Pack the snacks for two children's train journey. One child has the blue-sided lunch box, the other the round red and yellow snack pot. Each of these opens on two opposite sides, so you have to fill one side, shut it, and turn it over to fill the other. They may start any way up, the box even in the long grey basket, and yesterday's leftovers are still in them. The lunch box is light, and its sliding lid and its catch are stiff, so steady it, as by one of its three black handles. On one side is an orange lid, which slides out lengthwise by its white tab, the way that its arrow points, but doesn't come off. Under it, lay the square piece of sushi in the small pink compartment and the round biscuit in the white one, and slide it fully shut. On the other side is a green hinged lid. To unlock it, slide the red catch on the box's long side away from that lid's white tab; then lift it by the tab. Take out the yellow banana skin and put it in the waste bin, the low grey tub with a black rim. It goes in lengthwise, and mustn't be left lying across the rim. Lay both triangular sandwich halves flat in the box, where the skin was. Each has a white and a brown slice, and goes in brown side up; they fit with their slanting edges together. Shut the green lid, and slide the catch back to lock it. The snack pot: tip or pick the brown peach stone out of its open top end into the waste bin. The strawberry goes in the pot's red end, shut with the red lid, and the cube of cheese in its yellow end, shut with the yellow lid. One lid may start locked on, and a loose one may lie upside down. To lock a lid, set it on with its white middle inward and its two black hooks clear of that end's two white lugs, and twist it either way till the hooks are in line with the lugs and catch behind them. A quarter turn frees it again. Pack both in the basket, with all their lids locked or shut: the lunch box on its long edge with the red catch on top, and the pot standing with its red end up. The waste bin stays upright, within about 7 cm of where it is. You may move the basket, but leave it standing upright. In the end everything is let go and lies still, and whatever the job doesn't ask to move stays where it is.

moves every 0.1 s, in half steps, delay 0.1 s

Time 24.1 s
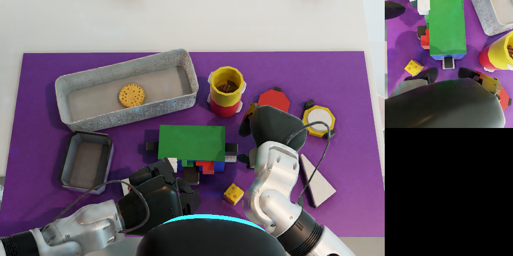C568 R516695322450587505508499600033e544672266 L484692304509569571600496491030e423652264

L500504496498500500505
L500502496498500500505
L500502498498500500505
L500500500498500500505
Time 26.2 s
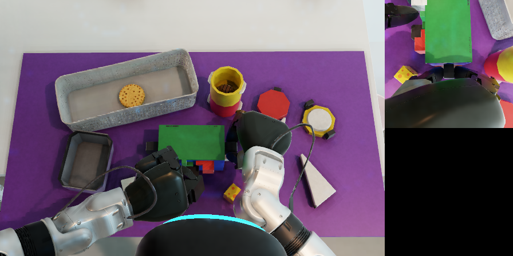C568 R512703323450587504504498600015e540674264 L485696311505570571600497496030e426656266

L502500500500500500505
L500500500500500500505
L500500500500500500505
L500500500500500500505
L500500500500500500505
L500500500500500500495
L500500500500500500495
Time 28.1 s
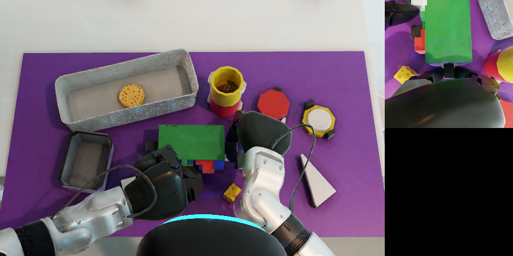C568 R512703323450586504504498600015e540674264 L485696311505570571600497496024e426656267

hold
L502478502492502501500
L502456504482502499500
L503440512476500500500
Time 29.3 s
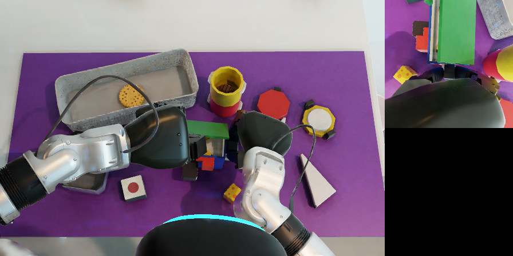C568 R512703323450586505505497600015e540674264 L486679322506590543600497492024e429643281

L495478579480492497500
L495492577478492498500
L493504573476492500500
L491516567476492500500
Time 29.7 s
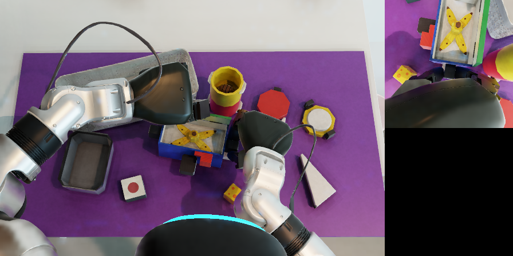C568 R512703323450586505505497600015e540674264 L487676334506594533600495494024e438640290

L488528563474494502500
L487526539482496503500
L483520515488494505500
L484514499494496504500
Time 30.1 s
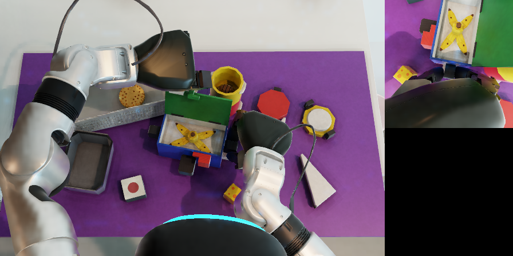C568 R512703323450586504504497600015e540674264 L488678342509597524600492496024e448638296

L486510499496496506500
L486510499496498506500
L488510499496498506500
L488510499496498506500
L490508499496498504500
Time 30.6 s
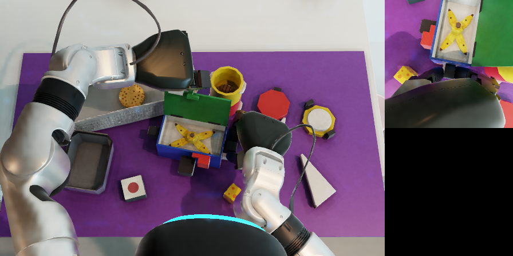C568 R512703323450586504504498600015e540674264 L488678342509597524600492496024e448638297

L492508499
L492508499
L492508499
L492508499
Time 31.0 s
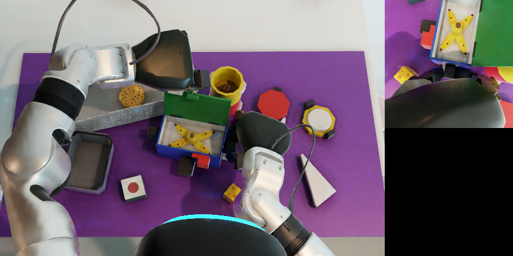C568 R511703323450586504504498600015e540674264 L488678342509597523600492496024e448638297

L492508499
L492508499
L492508499
L492508499
L492508499
L492508499498498506517
L492508499498498506517
L492508499498498504511
L492508499498498504508
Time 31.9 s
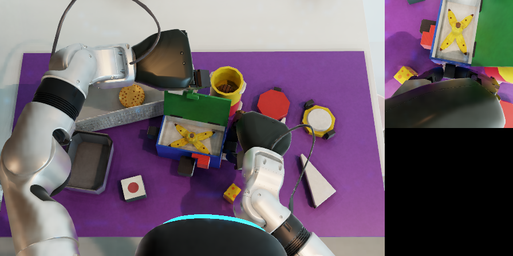C568 R511703323450586504504498600015e540674264 L488678342508597523600493496028e448638297

L492508497498500504507
L494508496498500504506
L492508497498500504506
L492508497496500504506
L494508496496500504505
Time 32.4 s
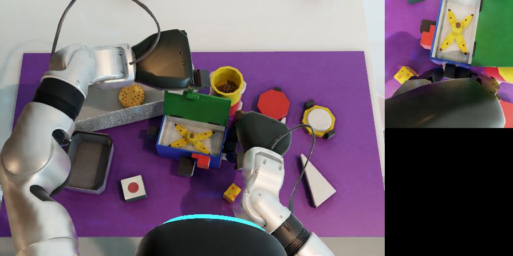C568 R511703323450586504504498600015e540674264 L488678342508597524600493496030e448638297

L492482501496498504505
L494454504498500504505
L486450475508504501500
L481450453520506493500
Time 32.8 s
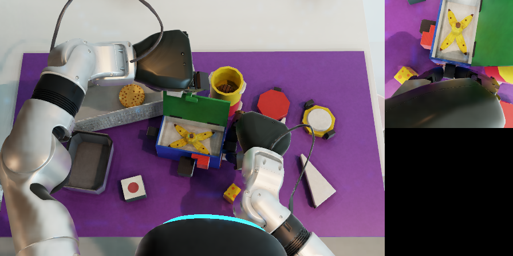C568 R511703322449586503503498600015e540674264 L485677339503598519600498494031e444638294

L483466431537514487500
R510502501 L492486420543520491500
R510502501 L493524434549522491500
R510502501 L495554454553522490500
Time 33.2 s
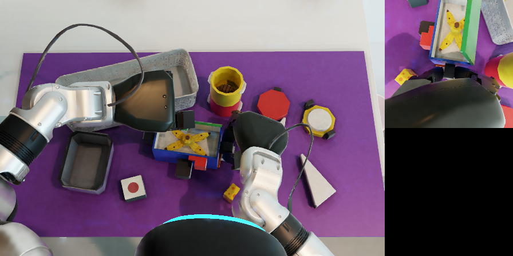C568 R510703322449586503502498600015e539674264 L481681322510594532598496482032e431641284

R508502501 L499530492541512491500
R504500502 L499496516530504496500
L500474526518498497500
L498478522512496497500
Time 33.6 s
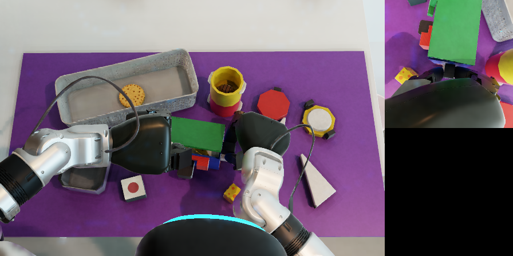C568 R511703322449586503504498600015e540674264 L481687319515589544597496475032e427646278

L497478520512496497500
L495480520510496497500
L495484518508496497500
L495490512506496500500
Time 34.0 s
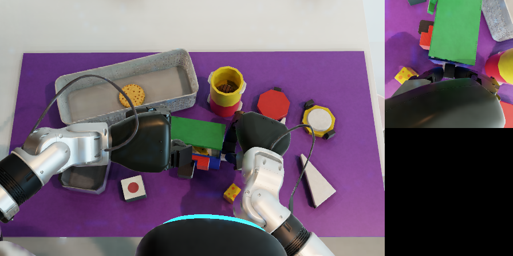C568 R511703322449586503504498600015e540674264 L482686320516587546597495475032e427645278

L497494508
L496498504
L496502502
hold
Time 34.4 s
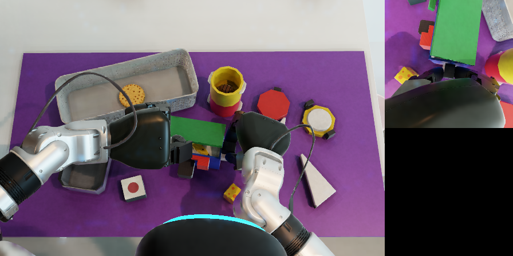C568 R511703322449586503503498600015e540674264 L482684321517586548597495475032e428646279

hold
L519508507500500500500
L541516511498502500500
L561522514498506498500
L574526503496512494500
L560534498496510496500
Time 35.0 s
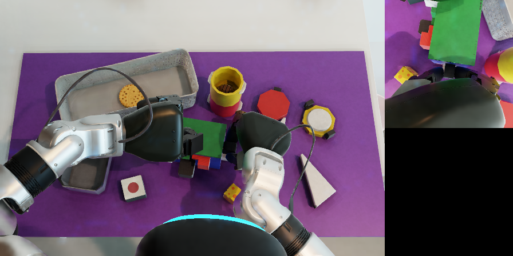C568 R511703322450586504504498600015e540674264 L488687325514586550597497477032e432649282

L548538497496508496500
L532542494496508496500
L525546490496508496500
L517540487496508498500
